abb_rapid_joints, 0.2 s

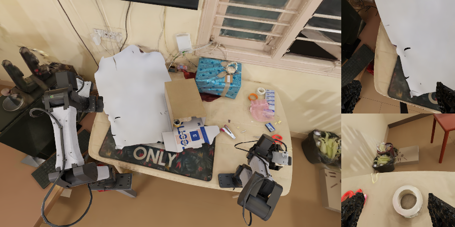R joints -33 51 6 4 51 55, 99 -552 71, -3 -91 -41, -93 18 -32, 82. L joints 13 78 99 -85 6 10, 274 379 299, 45 0 -89, 2 -100 1, 94. Camera -152 44 977, 50 -2 -87, -1 -100 2
T_ROB_R: MoveAbsJ [-32.5,51.2,6.0,3.9,51.0,55.3], vmax, fine, tool0;
T_ROB_R: g_MoveTo 81.8;
T_ROB_L: MoveAbsJ [12.9,77.7,98.5,-84.7,5.9,9.9], vmax, fine, tool0;
T_ROB_L: g_MoveTo 94.0;

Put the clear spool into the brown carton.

T_ROB_R: MoveAbsJ [-34.2,60.2,9.7,3.0,51.1,56.0], vmax, fine, tool0;
T_ROB_R: g_MoveTo 82.0;
